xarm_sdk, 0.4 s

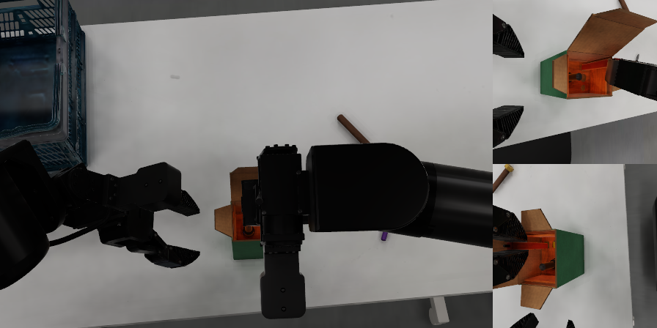R 390 -43 156, 27 -2 -96, 7 100 0, 9. L 383 80 98, -3 -57 -82, -100 7 -1, 60. Camera 146 19 905, 39 -4 -92, -11 -99 0
right.set_servo_cartesian([389.8, -42.8, 156.2, -179.7, 15.8, 176.0])
right.set_gripper_position(77)
left.set_servo_cartesian([383.4, 79.7, 97.9, -179.3, -35.1, -94.6])
left.set_gripper_position(499)

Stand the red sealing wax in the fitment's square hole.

right.set_servo_cartesian([389.4, -45.7, 156.0, -179.6, 15.7, 175.9])
right.set_gripper_position(0)
left.set_servo_cartesian([383.6, 79.8, 97.8, -179.2, -35.1, -94.5])
left.set_gripper_position(500)
